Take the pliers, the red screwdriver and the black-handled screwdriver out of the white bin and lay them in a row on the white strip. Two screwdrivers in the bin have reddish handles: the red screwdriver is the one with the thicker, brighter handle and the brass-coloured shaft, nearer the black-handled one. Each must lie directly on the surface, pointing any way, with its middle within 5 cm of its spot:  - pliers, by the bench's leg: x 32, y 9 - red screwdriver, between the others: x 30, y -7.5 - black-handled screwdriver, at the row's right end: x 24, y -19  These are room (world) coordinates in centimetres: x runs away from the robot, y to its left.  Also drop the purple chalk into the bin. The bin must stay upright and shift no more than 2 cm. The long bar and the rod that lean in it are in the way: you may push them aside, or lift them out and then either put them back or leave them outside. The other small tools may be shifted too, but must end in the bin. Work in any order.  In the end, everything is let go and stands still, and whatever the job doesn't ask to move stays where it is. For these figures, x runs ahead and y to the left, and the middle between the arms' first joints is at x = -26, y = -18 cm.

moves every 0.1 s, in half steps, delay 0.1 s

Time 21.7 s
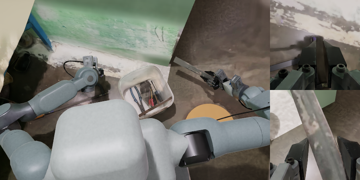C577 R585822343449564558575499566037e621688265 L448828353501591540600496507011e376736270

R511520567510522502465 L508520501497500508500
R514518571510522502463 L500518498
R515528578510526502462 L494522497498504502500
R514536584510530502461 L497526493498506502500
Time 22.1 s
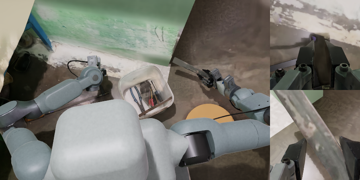C577 R585833350456563565583500556042e619701263 L450832353499592539600499506012e380738272

R516516570508524501460 L497520493
R518516570508524501460e482558487 L499520494498504502508
R521528577510528502460e472572487 L501524492498506502508
R523536579510532504460 L497528491497508504506
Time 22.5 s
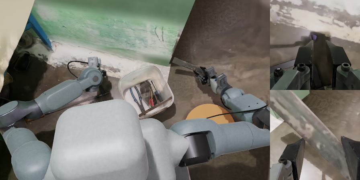C577 R583840355462562568588501548044e616711261 L449836352499592538600500503019e380738272

R500500500500500500460 L500500500500500500500
R500500500500500500462 L500500500500500500500
R491502492500498502480
R502502488 L498506498
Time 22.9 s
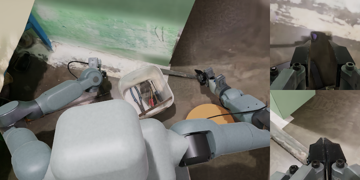C577 R581839353459562567586502550000e616711261 L449837352499592538600500501020e380738272

R503504494
R503504494
R505504495
R503504494
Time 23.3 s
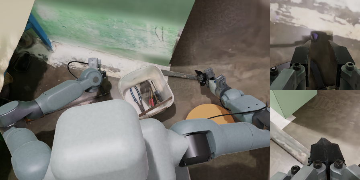C577 R581840353459562567586502551000e616711261 L449837352499592538600500501020e380738272

R505502497
R504502499
hold
hold
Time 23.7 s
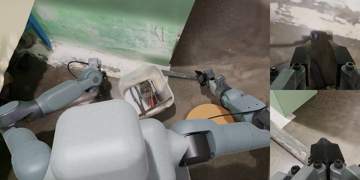C577 R581840353459562567586502551000e616711261 L449837352499592538600500501020e380738272

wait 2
R500500498497486495514
R499500496494472489510
R506496503492468486519
R505496505492468488512
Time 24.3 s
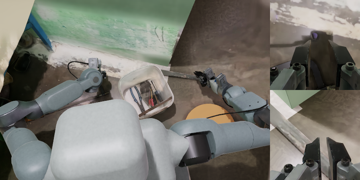C577 R581840351453568556577500564013e616710263 L449837352499592538600500501020e380738272

R505498505496472489518 L496528497500506500505
R507498507496476489513 L490558496498512500505e503498507
R504498503495478491508 L481574491496512501500e505500507
R503496507497480493513 L481572503498508502500
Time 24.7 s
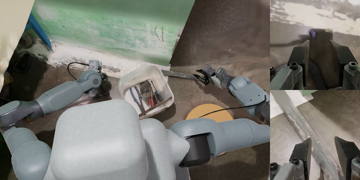C577 R581840350448574543563498578031e616709266 L449846351503593537600500494025e381739273

R502500502495480493511 L486568510498506502500
R499502504495480493508 L488564508498504502500
R499500506499488496500 L487542504
R501502504497482493510 L490534509
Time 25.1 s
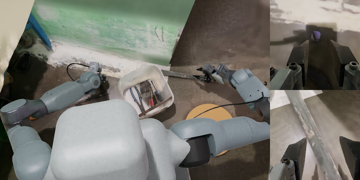C577 R582841350447577535553498585041e615710269 L448857352504593536600500490025e385740274

R498506498493474491509 L498530514
R498500510497482493507 L498522510
R499508506497482493500 L495516507
R498518500495476493500 L497514508
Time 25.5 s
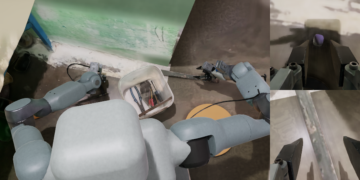C577 R582842349447582522537499593050e613712273 L447862354503593536600500490025e388742276

R497516506497482495500 L499510506
R501512508499488496500 L498506502
R502512502497488495500 L498504500
R498512502497486495500 L496506499
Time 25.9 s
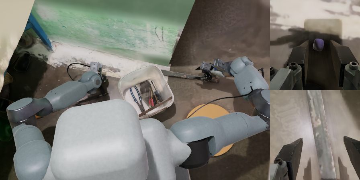C577 R582845349448584514527500596050e611716276 L447863355504593536600500490025e389742276

R499512504499486496500 L496506497
R499512504499488496500e484522511 L496506497
R497508504498492498500 L495506495e497492508
R495500507 L495506495500500500482e497492508
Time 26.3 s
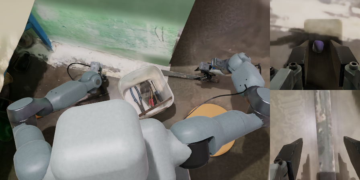C577 R582848348450586507518502598050e608719279 L448863355504593537600500490025e389742276

R499498504 L495506495500502500482
R497498506 L497506493498500500487
R497498504 L501504494
R497498504 L499504494
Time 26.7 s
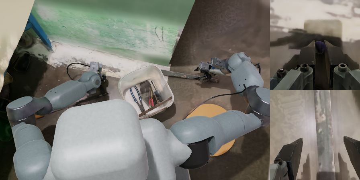C577 R582848349450586507517502598050e608720279 L447863355504593537600500490010e389741277

R497498504 L499504494
L499504494
L499504494
L499504494
L499504494
L499504494
L499504494
L499504494
L499504494
L499504494
L499504494
L499504494
L499504494
L499504494
R483526505 L499504494
R468550511502502500500 L499504494
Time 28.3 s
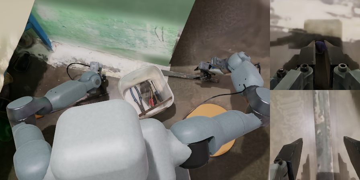C577 R581849350450586508517501598050e606722280 L447863355504593537600500490010e389741277

R460556509 L499504494
R473554503 L499504494
R477554506 L499504494
R484542501 L499504494
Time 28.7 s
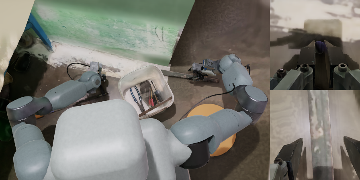C577 R573860351449586508518501598050e600729283 L447863355504593537600500490010e389741277

R494524501 L499504494
R504512501 L499504494
R500506500 L499504494
R500504498500500500460 L499504494
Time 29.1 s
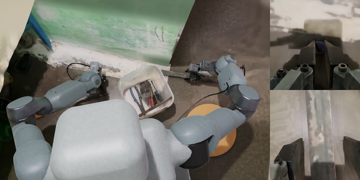C577 R572863352449586509518501598050e597732284 L447863355504593537600500490010e389741277

R502502498500500500460 L499504494
R502502498500500500460 L499504494
R502500500500500500474 L499504494
R502500500500500500474 L499504494
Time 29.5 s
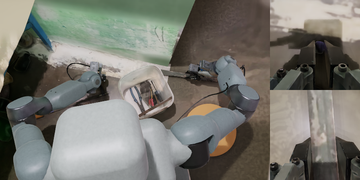C577 R572863351449586509518501598028e596732284 L447863355504593537600500490010e389741277

R502502500500500500474 L501504494
R502486498 L502474490
R504472499 L502444488
R502460498 L506420499
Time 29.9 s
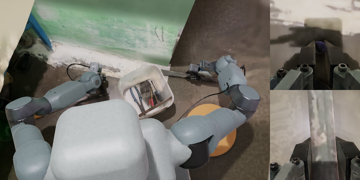C577 R573862351450586508518501598028e598731284 L446861353503594535600500490010e387741277

R494474501 L512442510
R499462496 L524432502498494500490
R510444490500502502490 L530410493491488503490
R511456496 L542396505494490499504
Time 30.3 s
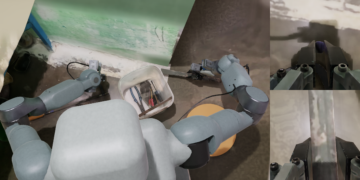C577 R576854350450586509519501598028e603726281 L449847350500595531600502495010e383738277

R494482499 L537408508496492497500
R484498497 L528426501496494499490
R492498499 L520450503e500478524
R494498501 L518458503498496500504e500476526
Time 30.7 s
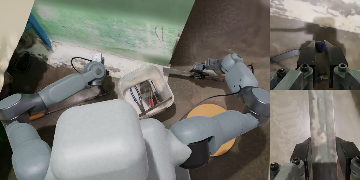C577 R576852350450586509519501598028e606723279 L454833351499596528600501499010e383735280

R494498501 L512462500498494502500
R496498501 L516462503500496500490
R498498502 L514468500498496500490
L510472504498496500504e498476522
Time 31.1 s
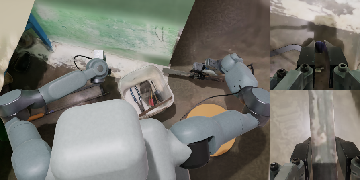C577 R575852350449586509519501598028e606723279 L456828349497597526600502502010e384733283

L509474506e498472524
L503478505502498500490
L504484499
L504484499500498500504
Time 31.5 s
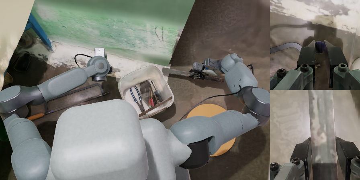C577 R575852350449586509519501598028e606723279 L458824349497597525600502504010e384729286

L506482501e501476520
L504484503500498500490e500474522
L501490504
L500496502500500502504
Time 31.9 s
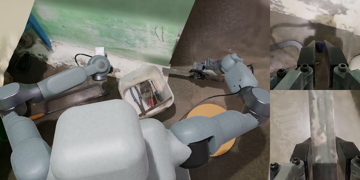C577 R575852350449586509519501598028e606723279 L458822349497597524600502505010e383727288

L500498502500500500490
L500496502
L498496502500498500504
hold
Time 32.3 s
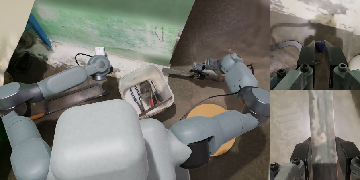C577 R575852350449586509519501598028e606723279 L458821349497597524600502505010e383727288

L500498502500500500490
hold
L500500500500500500504
hold
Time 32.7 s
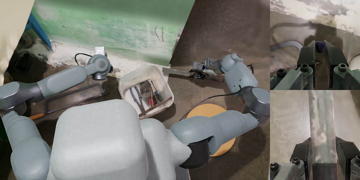C577 R575852350449586509519501598028e606723279 L458821350497597524600502505010e383727288

L502500500500500500490
R516496489 L516476491498496502490
R532494479500502500490 L528450480494492501504
R548494470 L540432482494490499500
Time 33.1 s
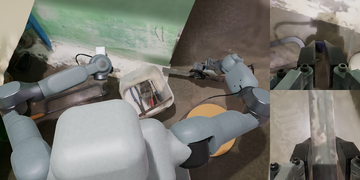C577 R577851348449585509520501598028e606722278 L460817347495598521600503508010e385725290

R530498481 L523456494498494500490e507468530
R528504480500502498490 L529464487499494494490e498464524
R535510475500504500490 L529460474498490489504
R548514466 L540450466498488487500
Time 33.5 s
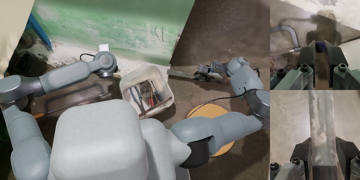C577 R583851344449585510521501598028e608721276 L467809343498598518599499514010e386721294

R547520472500504498490 L545454461498488487490e494476511
R541524477 L550460456498488486490e495470515
R534528477 L548464456498490486504
R521520485 L527480470499496492500
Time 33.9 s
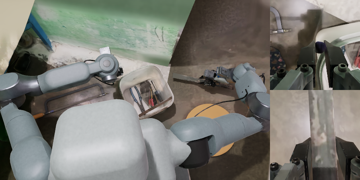C577 R590855340449585512522500597028e608722275 L476800335506598517597490524010e385718296

R518524487 L530488469497492491490e501484508
R514530488498502498490 L542490458496486487490e503486509
R514534488 L551486454498488486504
R514526492 L546514457497492493500
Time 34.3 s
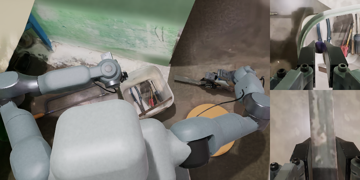C577 R592859339449585512523500597028e605726276 L482798329512598516594484531010e386717297

R511522496 L543542463497494504490
R509520495 L536556466497494508490e556514528
R505512495498500500520 L527564472497494508504e552508525
R507504495498500500520 L520568487498494510500
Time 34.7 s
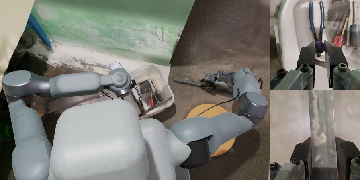C577 R593863339449585512524501597029e602729277 L492807321510598515592486536010e395722300

R505502495500500498517 L520572487498494510490
R503504494500500498506 L512546490499496506490
R501504492e497508493 L501518496500498502522
R503504492e497508493 L497502504500500500522e499490506
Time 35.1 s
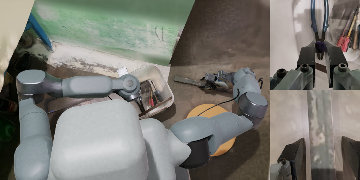C577 R594863338450586512523500597046e602729277 L494816319505599514592490538013e402724301

R503502496 L500500502500500500518e499490506
R503502496 L497500506500498500505
hold
hold
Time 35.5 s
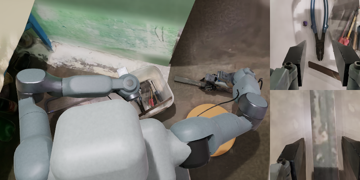C577 R594864338450586512524500597046e602730277 L494816319505599514592490538031e402724302

hold
L519520495495502503509
L540542491488504508509
L553554485486506510506
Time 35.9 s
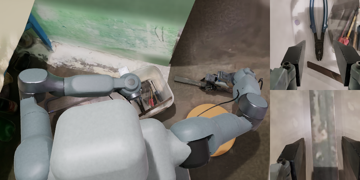C577 R594863338450586512524500597046e602730277 L499820318503599510593493537037e406725302

L532540493491502507500
L517546487493500503500
L512560480492498499500
L515568470492500497500
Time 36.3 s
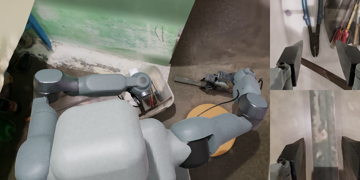C577 R594863338450586512524500597046e602730276 L505829315502600505593497537039e416730302

L508550479494500499500
L503542480496500497500e501536472
L501538484497498495500e491536468
L496538477495496495500
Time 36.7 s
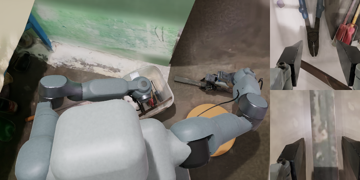C577 R594863338450586512524500597046e602730276 L505838312503600502593496537039e417735298

L500526488
L500520490
L500518490500500498500
L500516490
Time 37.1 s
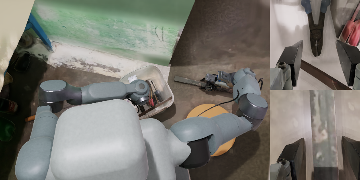C577 R594863338450586512524500597046e602730276 L505843309506600501592494538039e416739295

L497516491498500498500
L499514494e495516483
L497514493e495518481
L499512492
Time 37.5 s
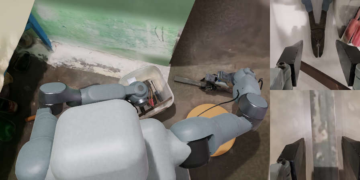C577 R594863338450586512524500597046e602730276 L505846308507600501592494538039e415741293

L501506496
hold
hold
hold
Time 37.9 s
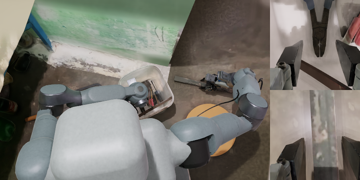C577 R594863338450586512524500597046e602730276 L505847308506600500592494538039e416743291

L504530501
L508560503
L500554498
L496542497e511526471
L502540500e512528468
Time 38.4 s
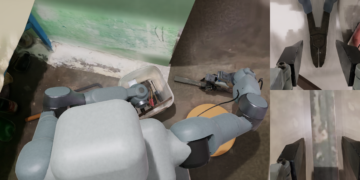C577 R594863338450586512524500597046e602730276 L506855308507600501592493538039e419745289

L503536492
L502526498
L502512502
L502506500
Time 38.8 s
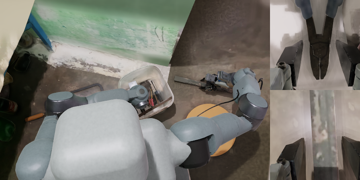C577 R594863338450586512524500597046e602730276 L506862308507600500592494539039e421749285

L502502500500500498461e498508489
L500500498500500498461e496508489
L501500496498498500472
L501500496498500500473
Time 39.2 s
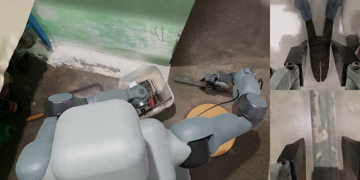C577 R594863338450586512524500597046e602730276 L506862308507600501592493539028e421750284

L500500498500500500473
R500470498498506500500 L503486496500490500490
R500440498498514500500 L507470493498478500490
R500422500500514500500 L513460494498474498490
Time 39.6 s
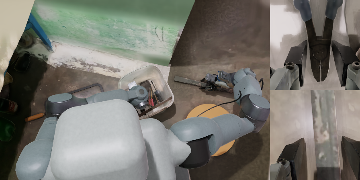C577 R595858338452586514530501596046e606725273 L506860307506600500589495546028e420750283

R488450498502506500500 L514470500500484498490
R476454498500516500500 L527458509503478496490
R470444497498532500500 L541440519505466495490e511512484
R463430494498534498500e541410462 L564422529508462491490e523512486
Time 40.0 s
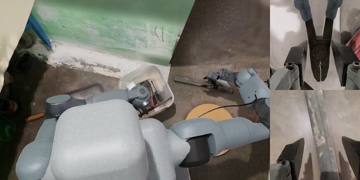C577 R594849338454587520541501591046e614713268 L508854308506600502581494558028e420751282

R447432489498534500500e531410473 L574422533508462489490
R439430490498534500494 L569418538510462490490
R445432489498534498494 L558416538510462491490
R443432488498534500494 L545400534519474485490
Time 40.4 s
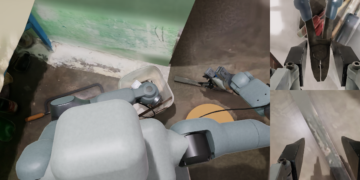C577 R587835338464588531565500576044e620694264 L520839313511599510561486578028e425752281

R444432486496536499500 L532384540529486485490
R445432489496536497500 L522374528532492481490e474522463
R445432489498534498500 L512374522532492477490e474544427
R445432487498534500495 L493382505521502483490
